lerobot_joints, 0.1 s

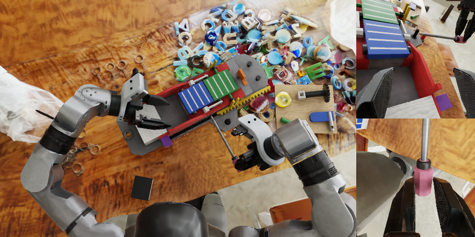R joints -150 -75 130 -1 103 86 55, 182 -144 120, -24 43 -87, 44 -75 -49, 17. L joints -90 68 -61 10 -87 46 -59, 291 32 148, -4 -93 -36, -90 -13 42, 61. Camera 117 -2 846, 23 1 -97, 4 -100 0
{"right_j1.pos": -149.9, "right_j2.pos": -74.8, "right_j3.pos": 129.9, "right_j4.pos": -1.5, "right_j5.pos": 102.6, "right_j6.pos": 85.8, "right_j7.pos": 55.2, "right_grip.pos": 21, "left_j1.pos": -90.4, "left_j2.pos": 67.9, "left_j3.pos": -60.9, "left_j4.pos": 10.3, "left_j5.pos": -86.6, "left_j6.pos": 46.3, "left_j7.pos": -59.3, "left_grip.pos": 74}

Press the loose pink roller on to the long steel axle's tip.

{"right_j1.pos": -148.9, "right_j2.pos": -74.4, "right_j3.pos": 130.0, "right_j4.pos": -1.2, "right_j5.pos": 104.6, "right_j6.pos": 84.8, "right_j7.pos": 53.1, "right_grip.pos": 0, "left_j1.pos": -90.9, "left_j2.pos": 68.4, "left_j3.pos": -60.2, "left_j4.pos": 10.5, "left_j5.pos": -86.7, "left_j6.pos": 45.6, "left_j7.pos": -59.2, "left_grip.pos": 73}
